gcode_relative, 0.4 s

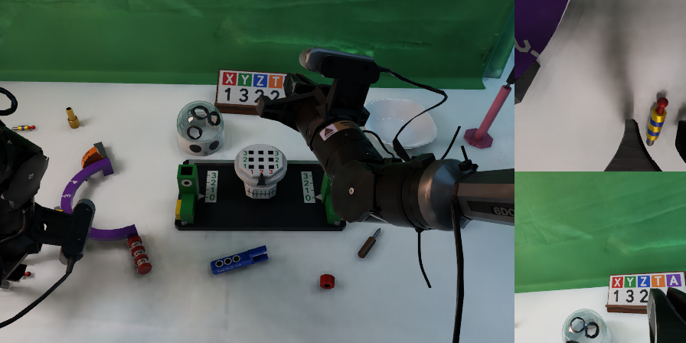R 491 -25 185, 95 28 -13, 24 -93 -28, 6. L 295 345 19, -3 33 -94, -100 -5 1, 30. Camera 17 30 537, 67 -1 -75, 1 -100 3

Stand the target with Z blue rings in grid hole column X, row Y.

T1 G91 G1 X31.2 Y-34.4 Z-7.2 A7.2 B6.5 C-2.4 S0.5
T2 G91 G1 X-0.4 Y0.0 Z-0.2 A0.0 B0.0 C0.0 S29.3
